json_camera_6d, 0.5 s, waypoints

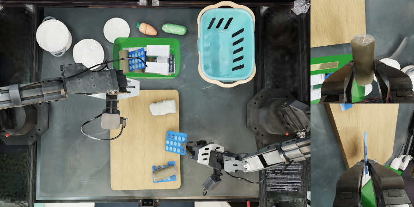R 100 140 775, -72 -9 69, -68 -10 -73, 3. L -132 -44 718, -17 5 98, -99 -1 -17, 26. Camera 868, 2 -4 -100
{"right": {"position": [0.100, 0.140, 0.775], "rotation": [-0.130, 0.992, -0.010, -0.682, -0.096, -0.725], "gripper": 0.003}, "left": {"position": [-0.132, -0.044, 0.718], "rotation": [-0.001, 0.999, -0.052, -0.986, -0.010, -0.166], "gripper": 0.026}}

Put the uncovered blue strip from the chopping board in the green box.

{"right": {"position": [0.095, 0.139, 0.740], "rotation": [-0.138, 0.990, -0.038, -0.670, -0.121, -0.732], "gripper": 0.000}, "left": {"position": [-0.132, -0.044, 0.717], "rotation": [0.015, 0.999, -0.048, -0.986, 0.007, -0.164], "gripper": 0.015}}
